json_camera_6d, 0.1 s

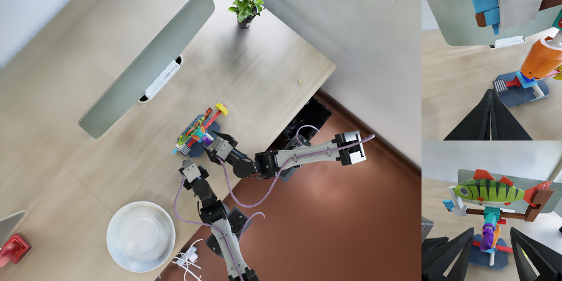R -5 -3 922, -78 -55 28, 56 -82 -5, 59. L -100 92 1013, -52 -66 54, 82 -56 10, 0. Camera 1176, 0 -10 -100
{"right": {"position": [-0.005, -0.003, 0.922], "rotation": [-0.259, -0.121, -0.958, 0.565, -0.824, -0.049], "gripper": 0.059}, "left": {"position": [-0.100, 0.092, 1.013], "rotation": [-0.235, -0.498, -0.835, 0.822, -0.560, 0.102], "gripper": 0.000}}

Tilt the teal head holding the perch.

{"right": {"position": [-0.005, -0.003, 0.922], "rotation": [-0.259, -0.121, -0.958, 0.565, -0.824, -0.049], "gripper": 0.060}, "left": {"position": [-0.096, 0.091, 1.031], "rotation": [-0.152, -0.526, -0.836, 0.900, -0.424, 0.103], "gripper": 0.000}}
